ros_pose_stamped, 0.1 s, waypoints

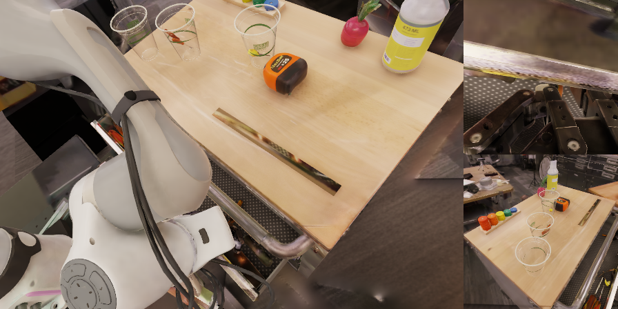R 329 -186 -106, 43 14 -89, -31 95 0, 22. Camera 320 -372 451, 20 46 -86, 71 -68 -20
pose: {position: {x: 0.3289, y: -0.1856, z: -0.1064}, orientation: {x: -0.151, y: 0.961, z: 0.035, w: 0.228}}
gripper: {position: 0.0218}

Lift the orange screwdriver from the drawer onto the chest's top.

pose: {position: {x: 0.3298, y: -0.1865, z: -0.1065}, orientation: {x: -0.148, y: 0.961, z: 0.034, w: 0.229}}
gripper: {position: 0.0004}
